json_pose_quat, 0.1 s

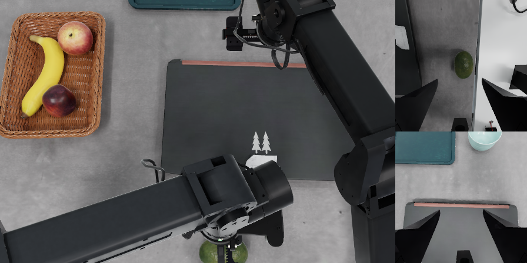R 522 -151 134, 45 0 -89, 0 -100 0, 84. L 147 -52 120, 0 -7 -100, -100 2 0, 85. Camera -3 -4 848, 42 -2 -91, -1 -100 1
{"right": {"position": [0.522, -0.151, 0.134], "rotation": [0.001, 0.973, 0.000, 0.231], "gripper": 0.084}, "left": {"position": [0.147, -0.052, 0.120], "rotation": [0.024, 0.701, -0.712, 0.026], "gripper": 0.085}}

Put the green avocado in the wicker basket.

{"left": {"position": [0.141, -0.057, 0.119], "rotation": [0.022, 0.688, -0.725, 0.022]}}
